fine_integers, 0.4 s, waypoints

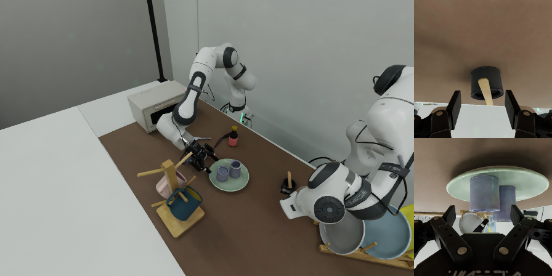R 573 -51 73, -32 77 -55, -92 -39 0, 84. L 415 282 74, -55 -35 -76, 45 -89 8, 55. Camera 993 370 787, -49 -56 -66, -75 66 0
57316,-5061,7296,-19862,13239,10666,8362,41510,28236,7379,26816,5993,-9572,5527

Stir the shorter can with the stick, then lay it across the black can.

57096,-5154,7382,-19878,13246,10659,8378,42524,28674,7119,26028,7918,-10685,5571
